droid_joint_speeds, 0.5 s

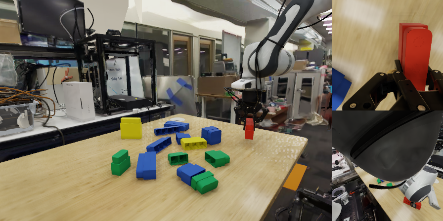R joints -52 43 25 -115 -34 151 -125, 523 -248 66, -1 0 -100, -86 -51 0, 32. Camera 106 499 316, 79 -58 -21, -59 -81 -1

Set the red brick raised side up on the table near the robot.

[0.07, 0.06, -0.10, -0.01, -0.02, 0.10, 0.08, 1.00]
